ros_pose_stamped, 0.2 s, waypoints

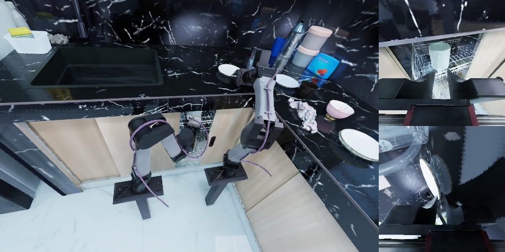R 350 -301 22, 83 -16 -53, -51 13 -85, 20. L 249 -79 -187, 91 -38 16, -39 -92 -1, 33. Camera -331 150 416, 65 -24 -72, -22 -97 11
right_pose: {position: {x: 0.3495, y: -0.3006, z: 0.0219}, orientation: {x: -0.547, y: 0.682, z: -0.368, w: 0.316}}
right_gripper: {position: 0.0198}
left_pose: {position: {x: 0.2488, y: -0.0787, z: -0.1867}, orientation: {x: 0.634, y: -0.132, z: 0.748, w: 0.146}}
left_gripper: {position: 0.0333}

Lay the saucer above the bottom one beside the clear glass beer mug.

right_pose: {position: {x: 0.3242, y: -0.3060, z: 0.0402}, orientation: {x: -0.548, y: 0.677, z: -0.374, w: 0.318}}
right_gripper: {position: 0.0194}
left_pose: {position: {x: 0.2493, y: -0.0783, z: -0.1867}, orientation: {x: 0.635, y: -0.132, z: 0.747, w: 0.148}}
left_gripper: {position: 0.0342}
